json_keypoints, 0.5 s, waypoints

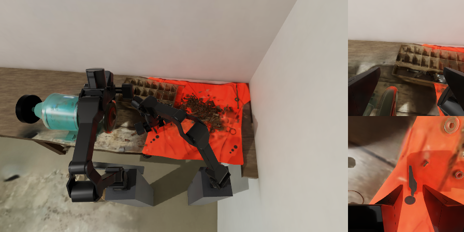R 271 71 30, -2 -2 -100, 39 -92 1, 27. L 355 225 291, 78 -2 -62, -3 -100 -1, 86. Camera -135 -14 924, 48 -2 -88, -3 -100 1
{"right": {"points": [273.2, 74.1, 149.5, 261.7, 92.9, 29.2, 280.2, 49.8, 29.8]}, "left": {"points": [261.8, 227.1, 366.0, 354.0, 172.2, 290.5, 356.9, 278.2, 291.5]}}

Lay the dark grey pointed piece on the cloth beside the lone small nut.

{"right": {"points": [273.3, 74.1, 131.3, 261.6, 92.8, 11.1, 280.0, 49.6, 11.7]}, "left": {"points": [261.7, 227.0, 365.8, 354.0, 172.2, 290.4, 356.9, 278.2, 291.5]}}
